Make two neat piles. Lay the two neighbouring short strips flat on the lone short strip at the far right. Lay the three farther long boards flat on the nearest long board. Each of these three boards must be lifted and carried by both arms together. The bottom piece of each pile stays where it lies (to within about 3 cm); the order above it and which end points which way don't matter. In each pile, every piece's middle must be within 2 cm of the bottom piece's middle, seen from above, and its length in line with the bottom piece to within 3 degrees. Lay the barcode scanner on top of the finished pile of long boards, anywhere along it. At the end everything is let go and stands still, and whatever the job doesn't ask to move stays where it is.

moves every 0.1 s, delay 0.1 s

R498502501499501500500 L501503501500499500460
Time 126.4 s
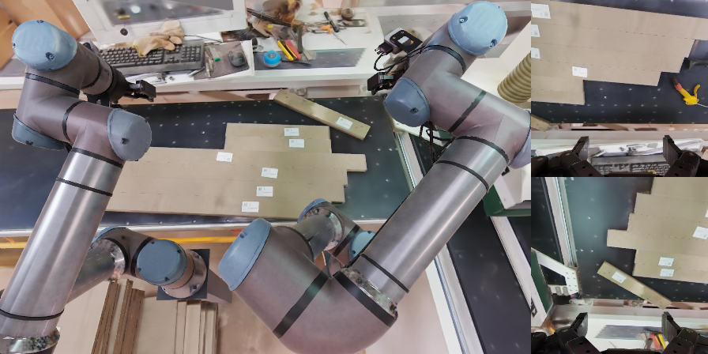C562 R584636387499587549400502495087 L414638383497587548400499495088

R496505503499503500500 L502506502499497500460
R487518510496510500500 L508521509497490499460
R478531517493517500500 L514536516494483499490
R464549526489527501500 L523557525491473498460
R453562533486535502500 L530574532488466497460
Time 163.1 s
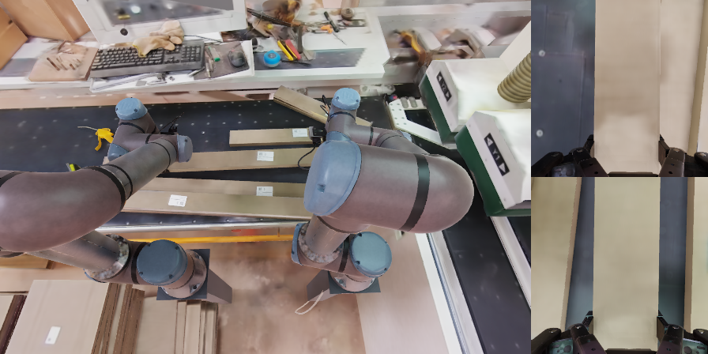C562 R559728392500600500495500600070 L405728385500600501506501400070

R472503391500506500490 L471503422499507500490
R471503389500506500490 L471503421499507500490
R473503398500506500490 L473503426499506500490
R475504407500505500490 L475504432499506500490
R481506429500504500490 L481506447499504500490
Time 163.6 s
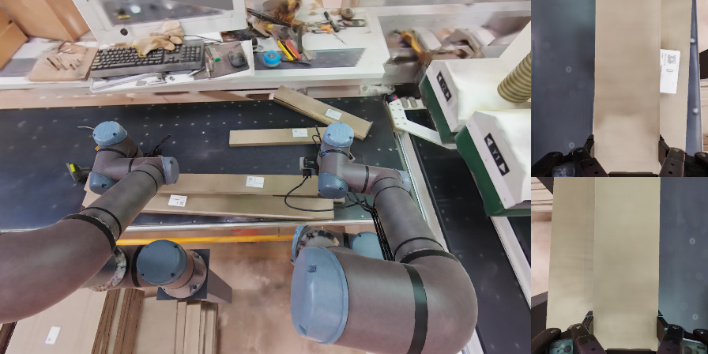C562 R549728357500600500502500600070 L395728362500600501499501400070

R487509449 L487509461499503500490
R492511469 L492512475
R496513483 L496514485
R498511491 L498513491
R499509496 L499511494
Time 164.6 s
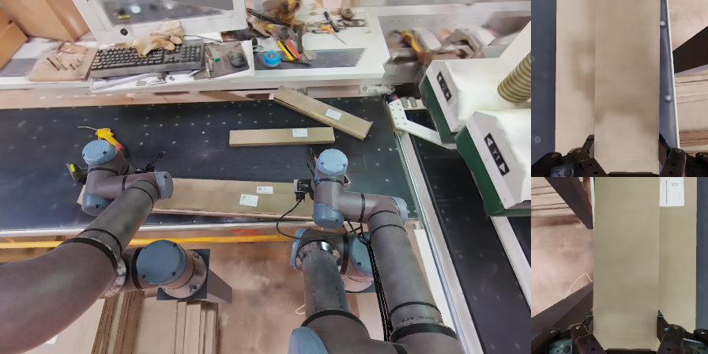C562 R545732342500600501505499600079 L391732351500600501496501400079

L500503497
L500502498
hold
hold
hold
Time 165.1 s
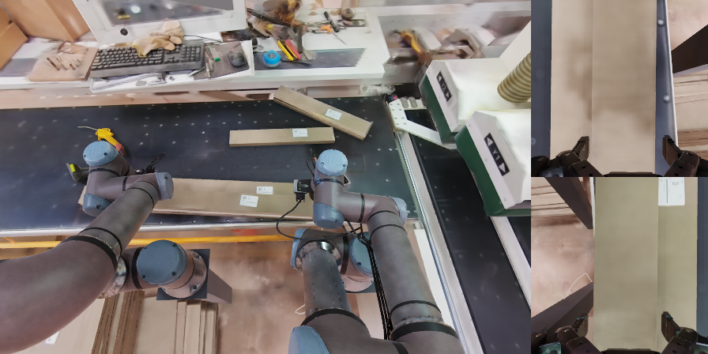C562 R545732342500600500505500600087 L391733350500600500496500400087

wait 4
R500496500 L500495501
R500493500 L500492501
R502485502 L501485502
R504479504 L502479503
R518481514 L511481514500498500500
R531485524 L520485524500497500500
R550490538 L536490543500494500500
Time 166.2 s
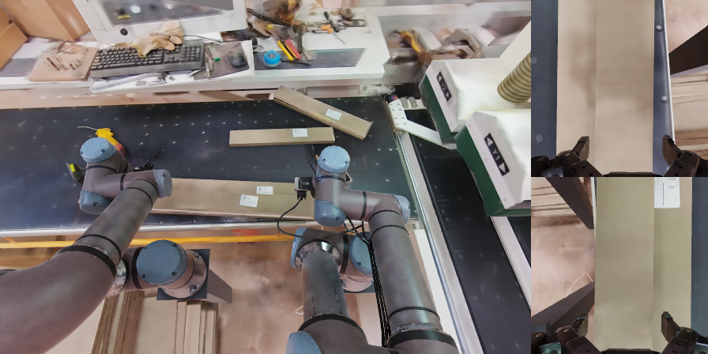C562 R545729342500600500505500600087 L391729350500600500496500400087

R565494550 L550495558500492500500
R565497549 L560498568500490500500
R560498545 L566500575501489500500
R544499532 L560501567501490500500
R529499521 L552503558500491500500
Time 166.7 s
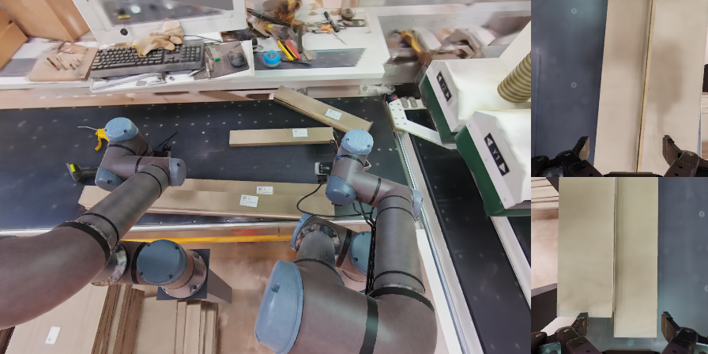C562 R561727354500600500505500600087 L404727365500600500503500400087

R517499513 L537503540500494500500
R509499507 L524502526500496500500
R504499504 L514501515
R502499503 L508501508
R501499502 L504501504
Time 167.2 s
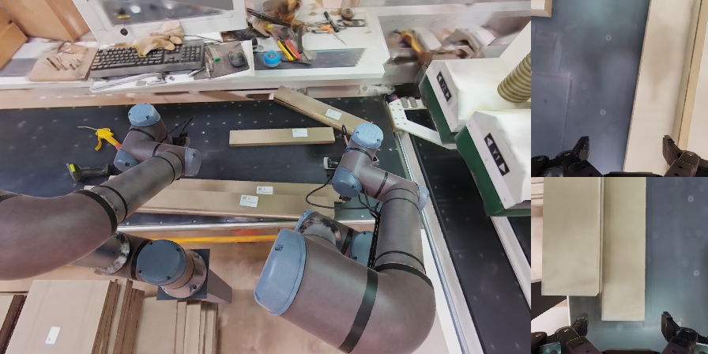C562 R568727358500600500505500600087 L416727378500600500511500401087

L502500502
L501500501
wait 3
R500506499 L502500500
R500512499 L504500500
R500526499 L509500500
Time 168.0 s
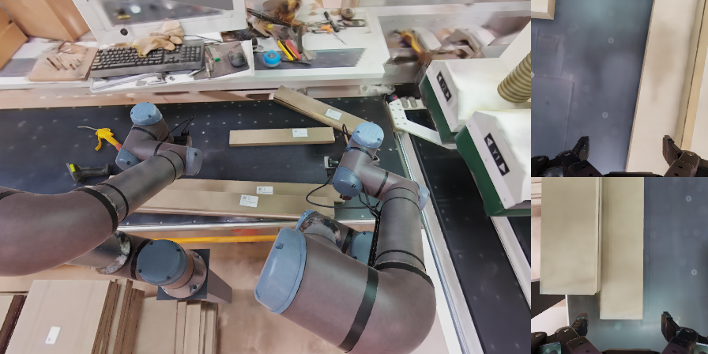C562 R569727359500600501505499600087 L417727379500600500511500401087

R500538498 L514500499500501500500
R499539498 L512500499
R499536498 L509500498
R499533498 L506501498
R499530498 L503501498
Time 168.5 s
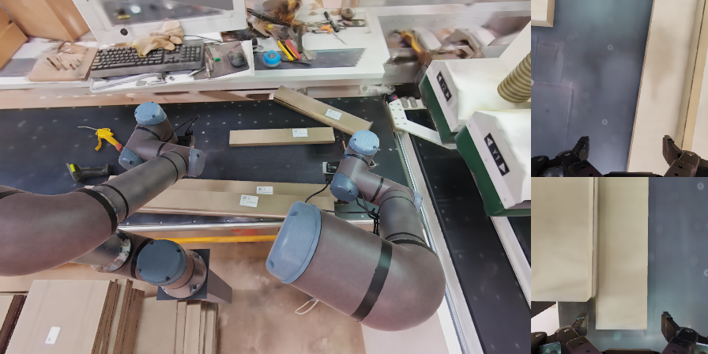C562 R569736359500600501505499600087 L421727379500600500511500401087

R499525499 L501501499
R499521499
R499515504
R499510508
R499506517499499500500
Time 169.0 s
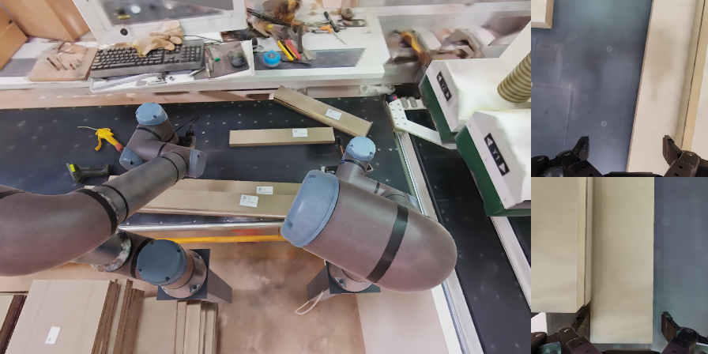C562 R569743360500600501505499600087 L421727379500600500510500401087

R498503525499498500500
R498501535499496500500
R497501542500495500500
R497501547500494500500
R497501551500493500500
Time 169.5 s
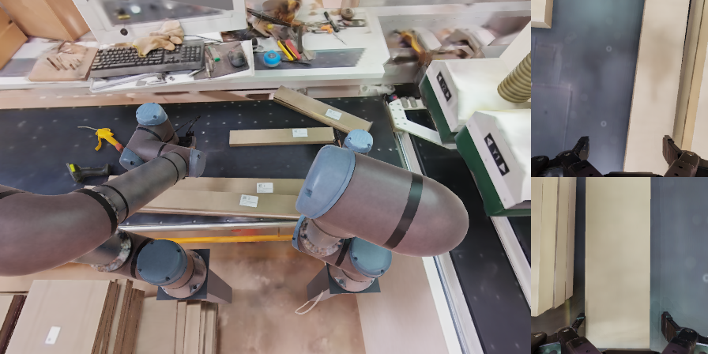C562 R569744366500600500503500600087 L421727379500600500510500401087

R496501552500493500500
R496501553500493500500
R496500553500493500500
R496500553500494500500
R496500547500494500500
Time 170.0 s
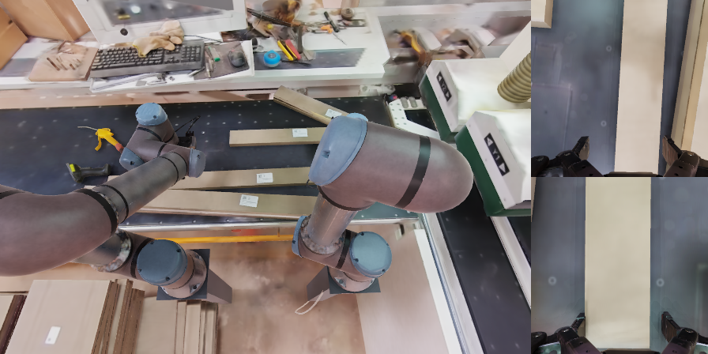C562 R568744382500600500496500600087 L421727379500600500510500401087

R497501541500495500500
R497501530500496500500
R498501520
R498501511
R499501506
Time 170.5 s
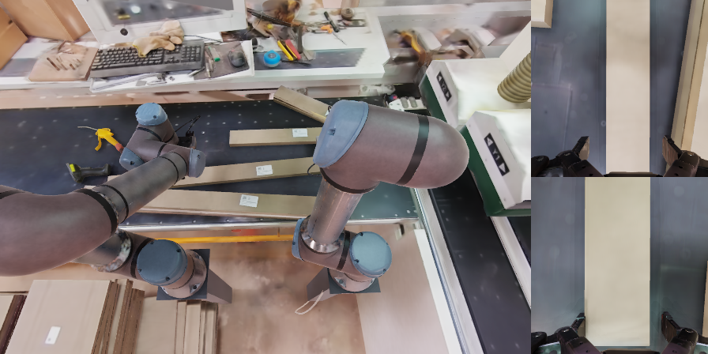C562 R568744395500600500490500600087 L421727379500600500510500401087

R499500503
hold
hold
hold
hold
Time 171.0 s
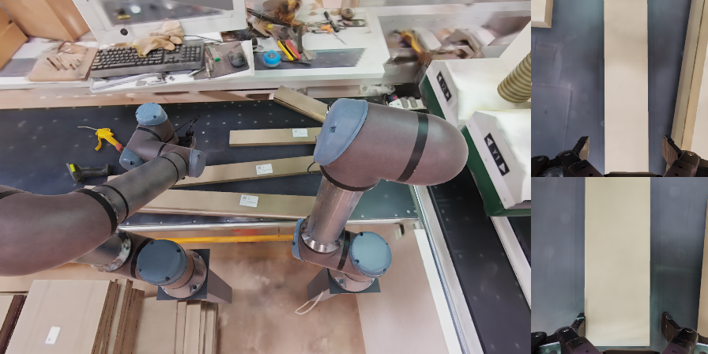C562 R568744396500600500490500599087 L421727379500600500510500401087

hold
R500500498 L504500500
R501500497 L508500500
R500500494 L516503501
R500500492 L523506501
R494500493 L520520501
R489500494 L516533500
R480501494 L510537499
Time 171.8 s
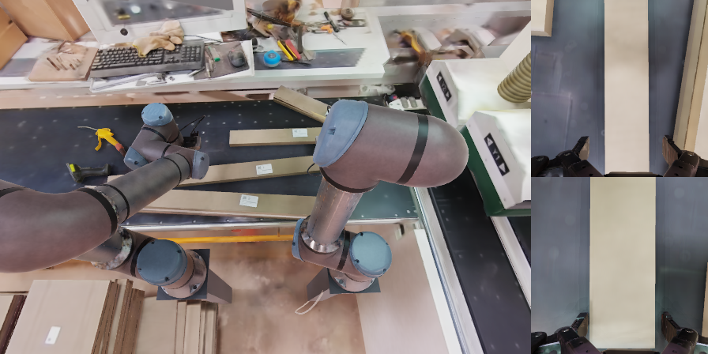C562 R567744394500600500489500599087 L426729380500600501510501401087

R472501494 L505536499
R471501495 L502534498
R471500496 L501531498
R478500497 L500527498
R485500498 L500524498
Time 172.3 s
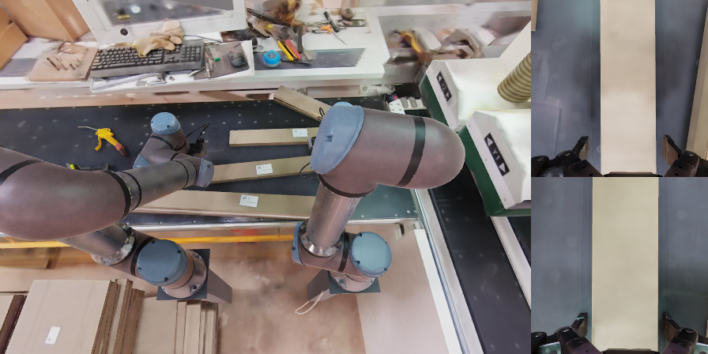C562 R560744393500600500489500599087 L427739380500600501510501401087

R491500499 L500518498
R495500499 L500513498
R498499500 L500508498
L500504499
R500498500500500500468 L500501499500500500468
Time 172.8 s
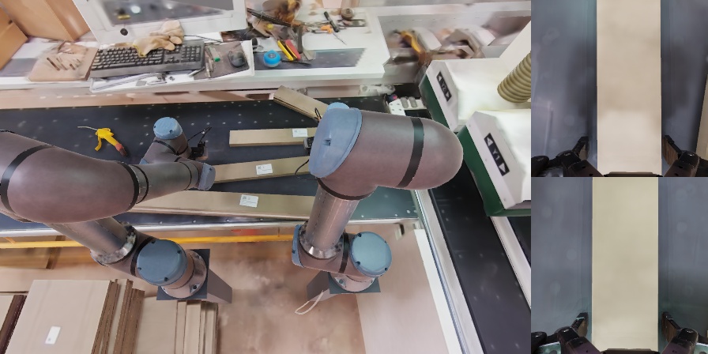C562 R557744393500600500489500599087 L427744380500600501510501401087

R501497500500500500468 L500499499500500500468
R500496502500500500468 L500498500500500500468
R500495504 L500496502
R500494508500500500477 L499495506499500500477
R500493511500500500485 L499494510500500500486
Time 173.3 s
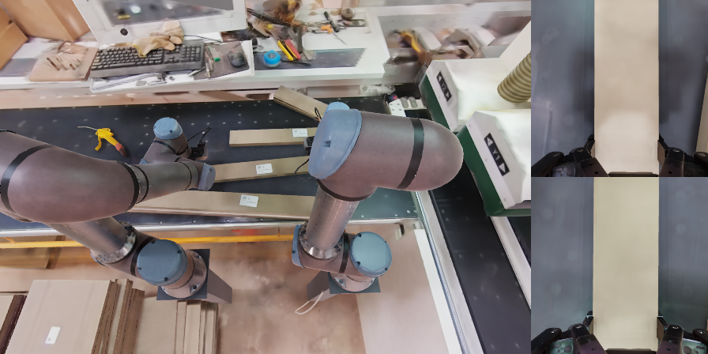C562 R556744393500600500490500599070 L427744380500600500511500401069

R500486511500500500485 L499486510500500500486
R500479509500500500485 L499479508500500500486
R500466506 L499465506
R501454504 L500453504
R501450502 L500448503
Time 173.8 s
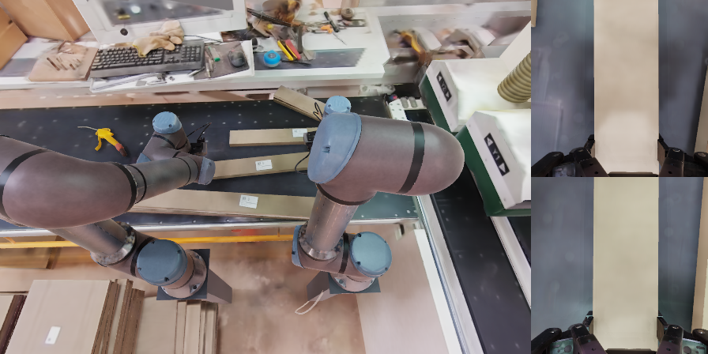C562 R556739395500600500489500599070 L427739382500600500511500401070

R501449501 L500448502
R501459501 L500458501
R501469501 L500469501
R501480501 L500480501
R501489501 L500488501
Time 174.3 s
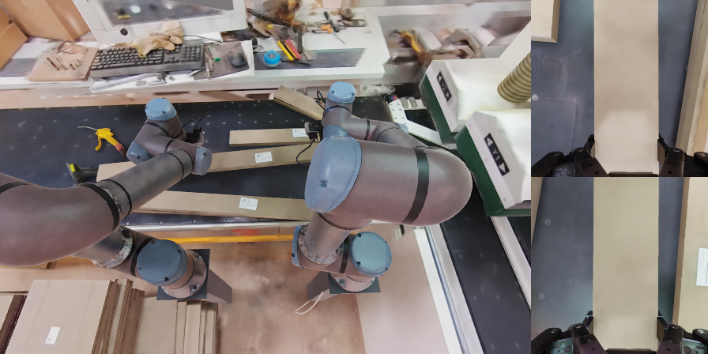C562 R556726396500600500489500599070 L427726382500600500511500401070

R501494500 L500493501
R501497500 L500496500
R501498500 L500498501
hold
hold
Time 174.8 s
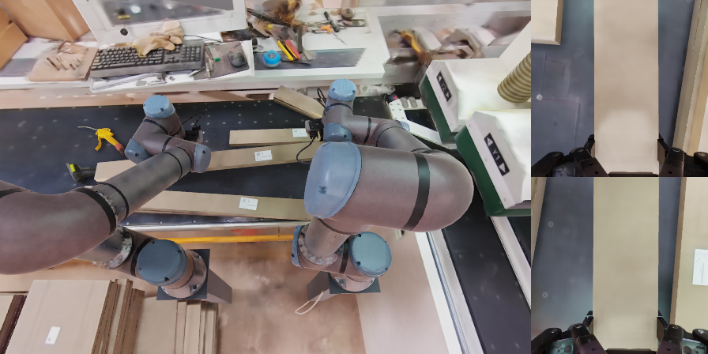C562 R556724396500600500489500599070 L427723382500600500510500401070

hold
hold
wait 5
R499500496 L499500496
R498500493 L498500494
R495500473500502500490 L493500482500502500490
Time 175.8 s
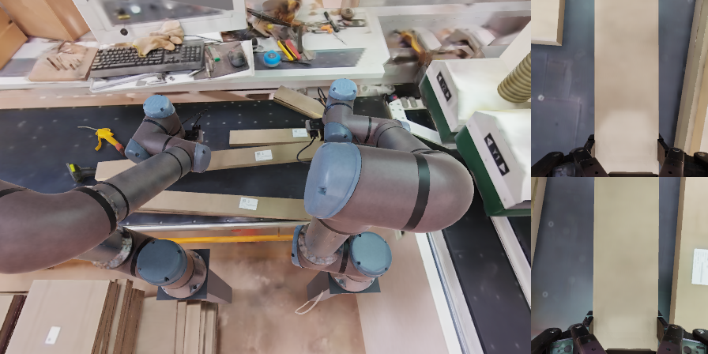C562 R556723396500600500489500599070 L427724382500600500511500401070

R491500454500504500490 L489500470500504500490
R486500427500506500490 L483500454500506500490
R482501407500508500490 L479500441500508500490
R479501391500509500490 L476500431500509500490
R477502383500510500490 L474500425500510500490
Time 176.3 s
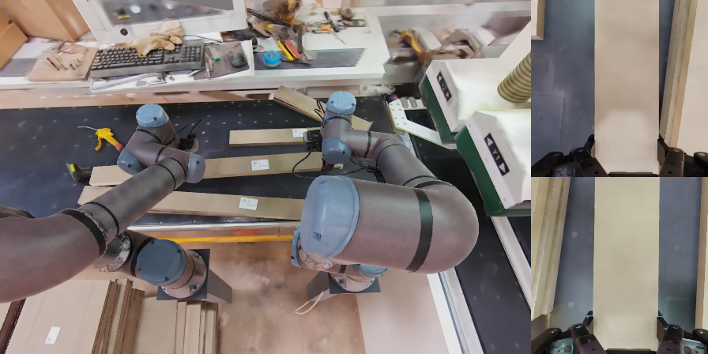C562 R553723380500600500494500600070 L423723373500600500506500400070

R477503388500509500490 L475501429500509500490
R478503397500509500490 L477501434500509500490
R483506421500507500490 L483504450500507500490
R488509443500505500490 L488507464500505500490
R493511465500503500490 L493509478500503500490
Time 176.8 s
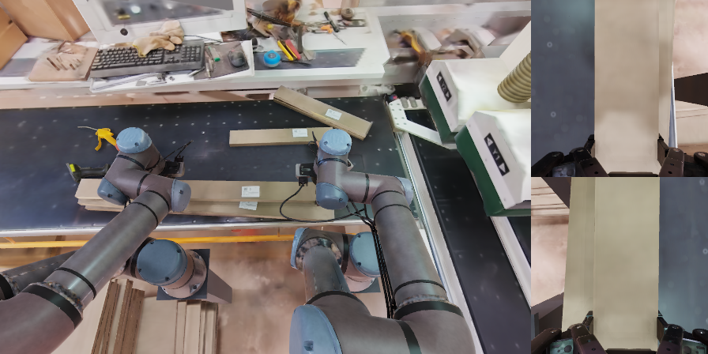C562 R546723349500600500502500600070 L416724353500600501497501400070

R496513481 L496511487
R498511490 L498509493
R499508495 L499507497
R500506498500501500518 L499505498500500500518
R500504499500501500518 L500503499499500500518
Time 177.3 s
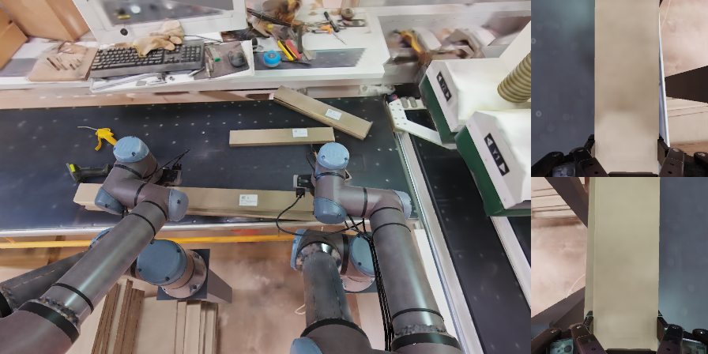C562 R544726342500600500504500600070 L414726349500600501495501400070

R500503499500501500518 L500502499499500500518
R500502500500500500518 L500502499499500500518
R500501500500500500517 L500501499500500500516
hold
hold
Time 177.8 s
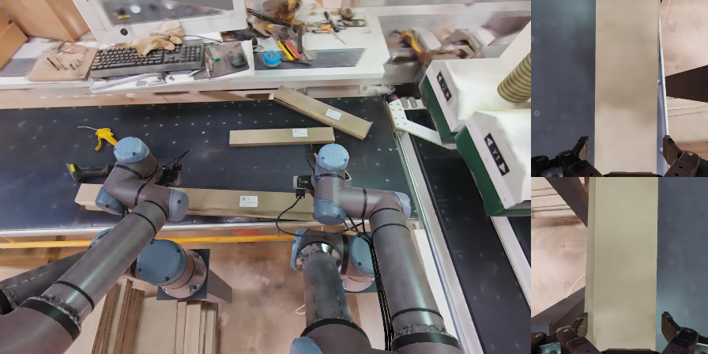C562 R544727342500600500504500600087 L414727349500600500496500400088

hold
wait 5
R500497500 L500495500
R500493500 L500490500
R499486502 L499481501
R499479504 L497471502
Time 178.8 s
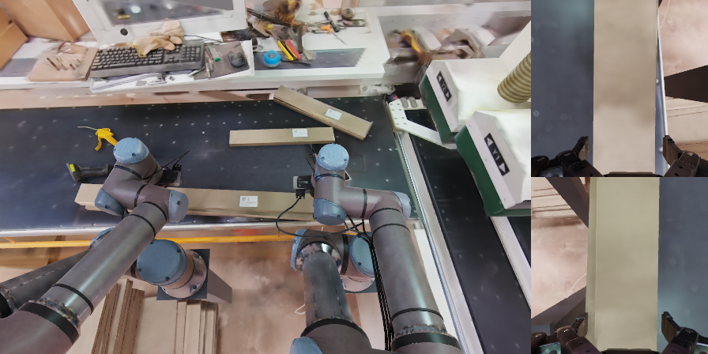C562 R544726342500600500504500600087 L414726348500600500496500400088

R494481517 L484474506500499500473
R489485529500500502500 L471479510500499500473
R481490552500499504500 L447487518500497500473
R474495572500498505500 L428493524499496500490
R468497589500498506500 L411496530500495500482
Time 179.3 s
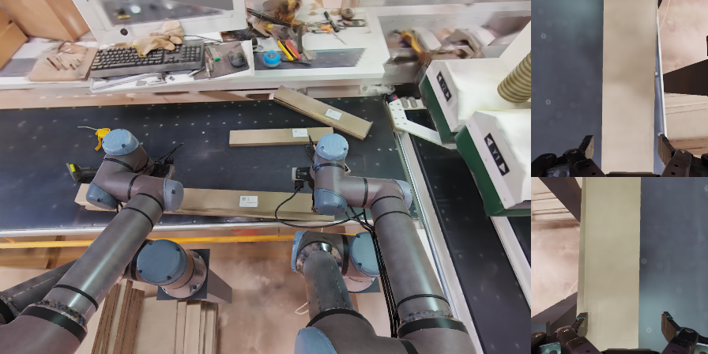C562 R542722348498600500504500600087 L408720351500600500496500400072

R464500599500497507500 L400499532500495500495
R461501605500497508500 L393500534500494500500
R460502608501497508500 L389501534500494500500
R459509610501497508500 L387501534500494500500
R459515610501497508500 L386501534500494500500
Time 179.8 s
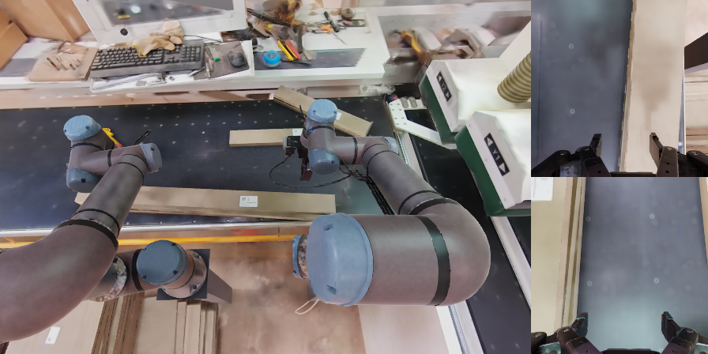C562 R532721377491600500501501600087 L380719362500600500502500400060

R459519610500497508500 L386501535500494500500
R459522610500497508500 L386501535500494500500
R462518601500498507500 L387502534500494500500
R465513593500498506500 L388502534500494500500
R473508571500498505500 L400507529500495500500
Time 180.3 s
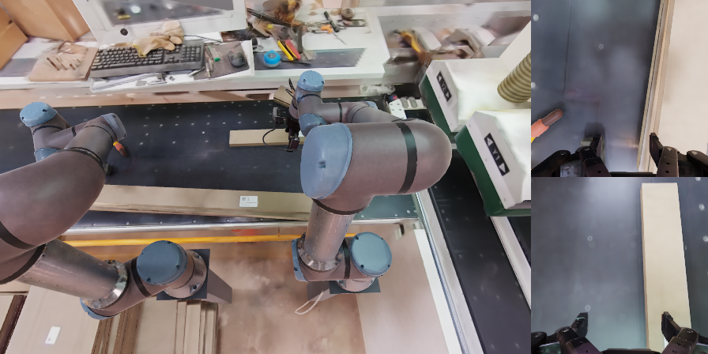C562 R521726410483599499498500600087 L347719374500600500508500400060

R480504552500499504500 L412512526500495500500
R488502532 L435518518500496500500
R493501518 L455523512
R496500509 L473519507
R498500505 L485514504
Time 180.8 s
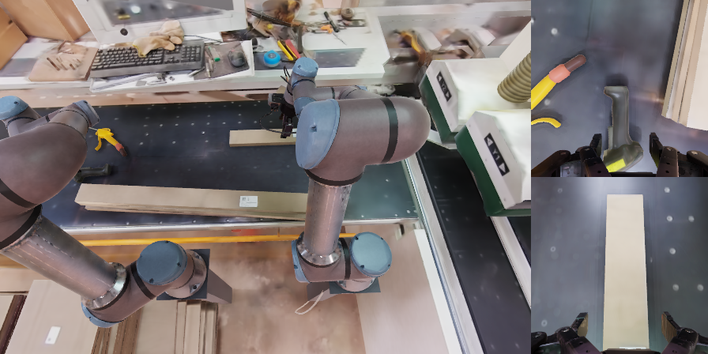C562 R516727425479598499497500600087 L323723381500600500513500401060

R499500502 L492508502
L495504500
L497502500
L498501500
L498501500
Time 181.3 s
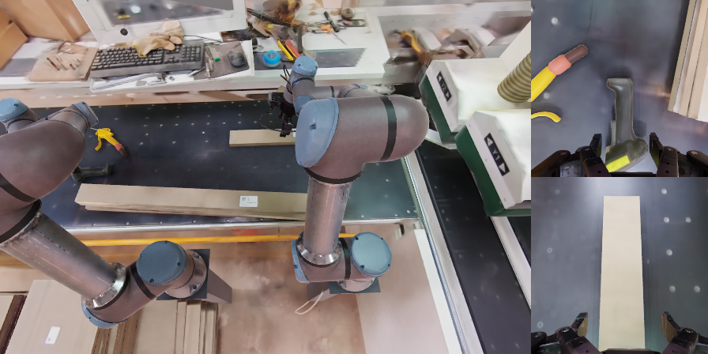C562 R516727426479598499497500600087 L321725382500600500513500401060

hold
hold
hold
hold
hold
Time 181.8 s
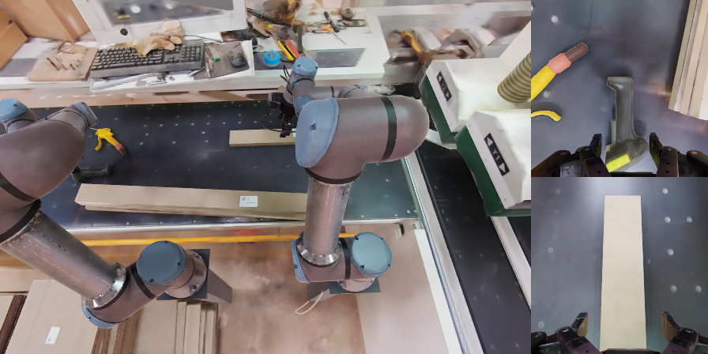C562 R516727426479598499497500600087 L320725382500600500513500401060

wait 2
R500505501 L504504500
R500511501 L508508501
R500523500 L517518503500498500500
R500535500 L526527504
R499537499 L524529504500497500500
R499535499 L520529503
R500532499 L514529502
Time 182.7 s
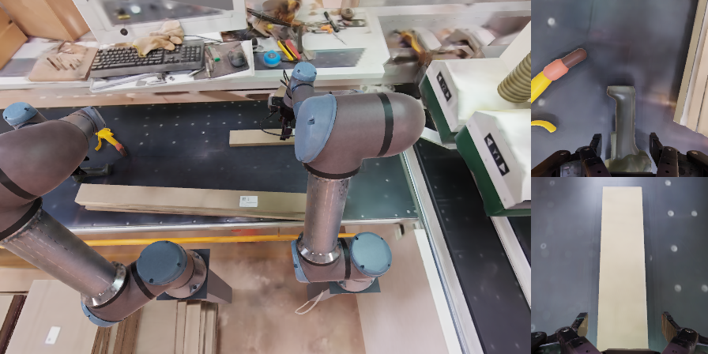C562 R516734426479598500497500600087 L325730383500600500515501401060

R500530499 L508529501
R500525499 L505527500
R500522499 L503524500
R500515499 L502518500
R500511500 L502512500
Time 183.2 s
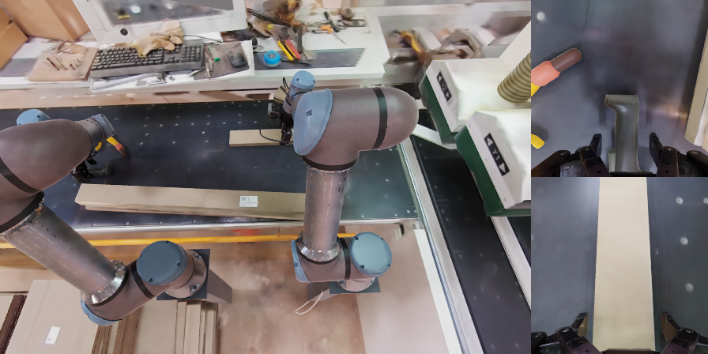C562 R516742426479598500497500600087 L327738383500600501516501401060

R500506500 L502507500499500499460
R500504500 L502504499499500499460
R500501499499500500467 L502502499500500500460
R500499499499500500467 L501500500
R500498499500500500467 L501498500500500500460
